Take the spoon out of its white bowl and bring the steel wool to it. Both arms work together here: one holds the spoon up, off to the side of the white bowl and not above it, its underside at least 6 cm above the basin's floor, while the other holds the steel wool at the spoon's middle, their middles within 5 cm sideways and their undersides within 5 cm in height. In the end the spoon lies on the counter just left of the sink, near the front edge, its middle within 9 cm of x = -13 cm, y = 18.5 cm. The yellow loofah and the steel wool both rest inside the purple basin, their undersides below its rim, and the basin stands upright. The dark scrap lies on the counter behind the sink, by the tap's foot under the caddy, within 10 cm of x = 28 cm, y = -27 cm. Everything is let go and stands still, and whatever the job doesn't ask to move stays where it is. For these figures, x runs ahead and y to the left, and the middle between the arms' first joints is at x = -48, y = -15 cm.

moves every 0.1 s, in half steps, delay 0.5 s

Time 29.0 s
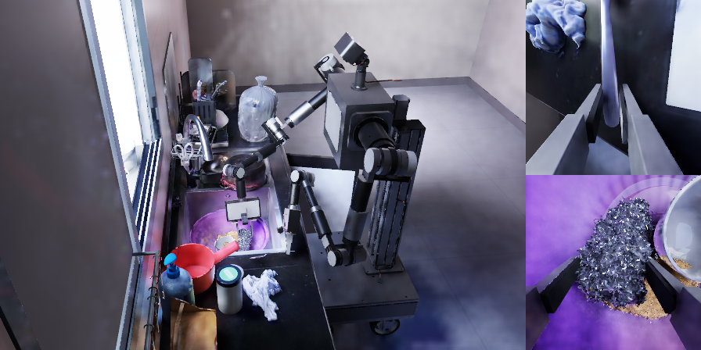C534 R476856644507596472401502483053e519780739 L522818577489579440493560580012e565796551

R500500500500500500516 L500500500500500500515
R500500500500500500506 L500500500500500500506
hold
hold
hold
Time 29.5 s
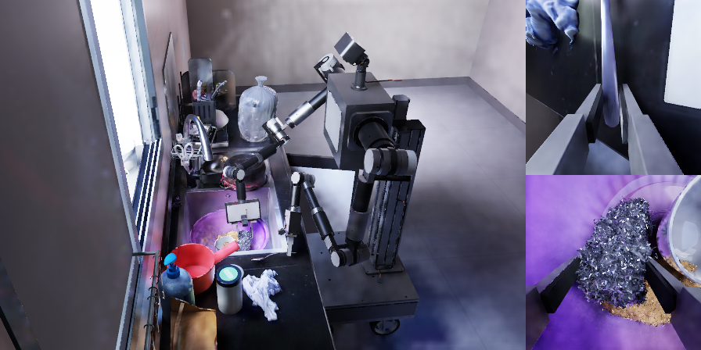C534 R476856644507596472401502483064e519781739 L522819578489579440493560580021e567797552

hold
hold
R500482504 L501486510
R497466510 L504474521
R494446515 L499460528502500498500e496506556
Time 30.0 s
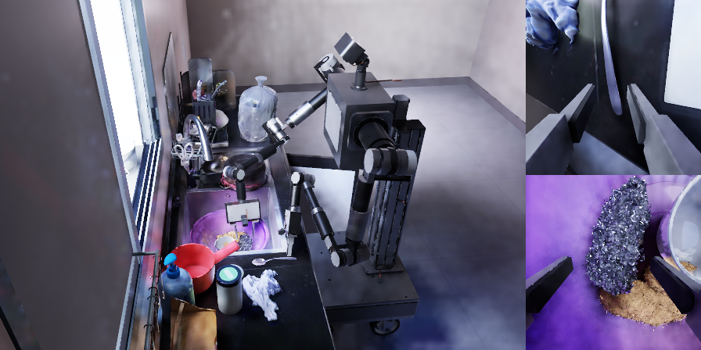C534 R476856644507596472401502483069e519780740 L522819578489579440493560580027e567798554

R494430519496502500500 L497452532504498498500e497506568
R492412519486502500500 L481446528515494496522
R493402523478502500500 L464438520523494494522
R495396526474504497500 L453436511527494495506e456480556
R495392526472506497500 L449440506527494493500e455476557
R495404524474504497500e516516542 L461454506521492494500
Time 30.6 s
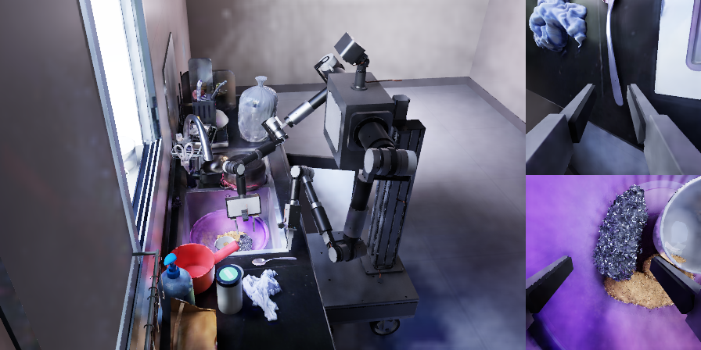C534 R476846646507595471401502483069e518781744 L522811583490580441493559580027e564797561

R496418522476504497500e517514532 L471466505515494496500
R498442514482504498500 L486484502508498499500
R499460512490502501500 L494494499
R499480506
R498494502
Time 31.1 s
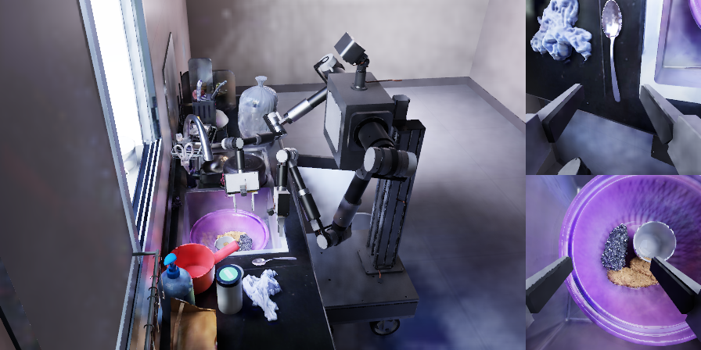C534 R475816652508585448401500486069e517782757 L511795586499591459491540591049e555794574

hold
hold
hold
hold
hold
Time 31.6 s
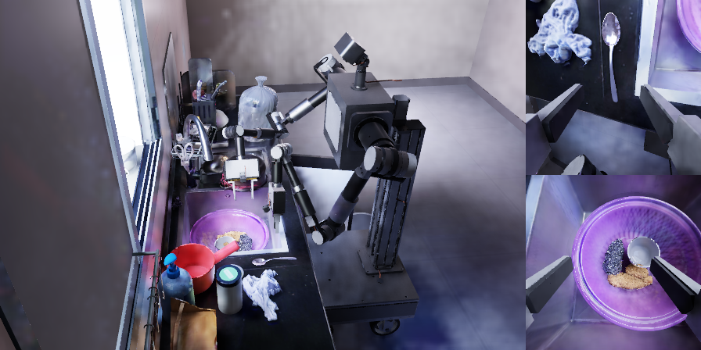C534 R475809654507581442401499487069e519784761 L510793586499592462490538592049e552792576

hold
hold
hold
hold
hold
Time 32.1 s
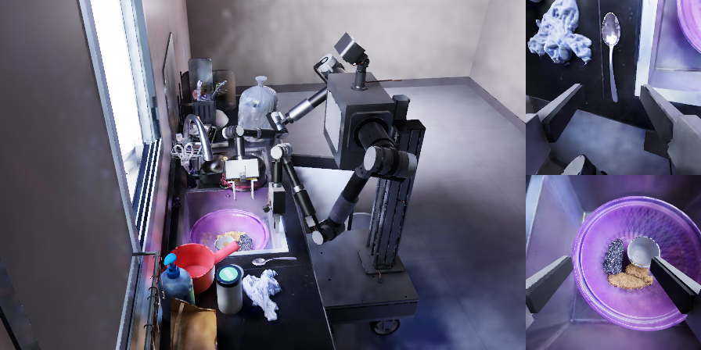C534 R475809654507581442401499487069e519784761 L510793586499592462490538592049e552792576

hold
hold
hold
hold
hold
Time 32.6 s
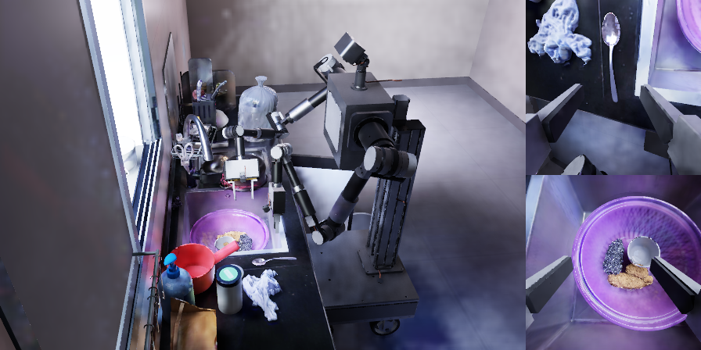C534 R475809654507581442401499487069e519784761 L510793586499592462490538592049e552792576

done
